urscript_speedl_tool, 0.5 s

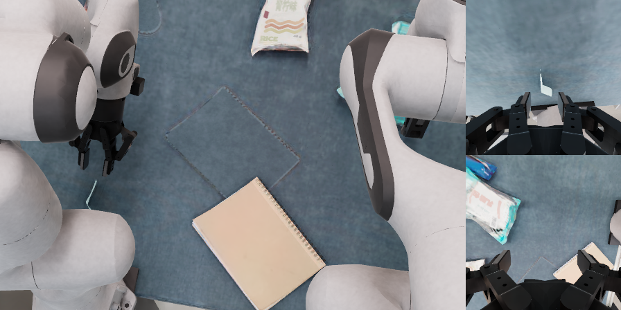R 271 1048 480, 1 100 0, -12 0 -99, 85. L -251 1287 471, -19 77 -61, 95 -2 -32, 36. Camera 1358, 0 94 35, 100 0 0

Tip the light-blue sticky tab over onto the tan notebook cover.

speedl(in_tool([0.000, 0.000, 0.000, 0.00, 0.00, 0.00]), a=5) # right
rq_move(0) # right
speedl(in_tool([0.001, -0.001, 0.001, 0.00, 0.00, 0.00]), a=5) # left
rq_move(146) # left
